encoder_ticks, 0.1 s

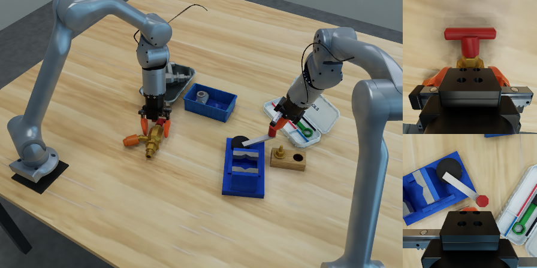R joints 29 116 -89 52 15 -54, 350 -144 118, 4 32 -95, 100 -9 1, 0. L joints -29 124 -80 57 -15 -45, 253 190 23, -31 -13 -94, 29 -96 3, 56. Camera -380 -279 863, 61 30 -74, 45 -89 0
2382,3368,1033,2637,2214,1431,0,1718,3463,1140,2701,1880,1534,56

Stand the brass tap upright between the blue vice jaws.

2364,3349,1093,2596,2233,1426,0,1717,3464,1143,2697,1880,1532,13
